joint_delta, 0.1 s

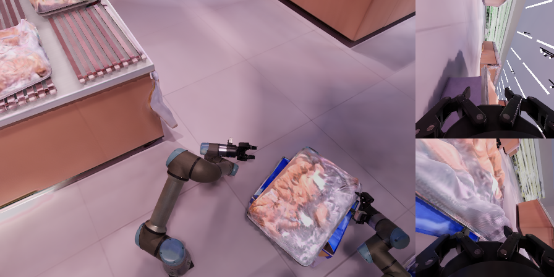R joints 90 -37 47 -128 -41 54, 894 33 246, 31 76 -57, 49 39 78, 88. L joints 118 -36 88 -231 -155 87, 668 539 208, 80 -60 0, 4 5 100, 87. Camera -21 -76 1600, 30 50 -82, 85 -52 -1

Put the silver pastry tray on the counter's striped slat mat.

R510501503487495513500
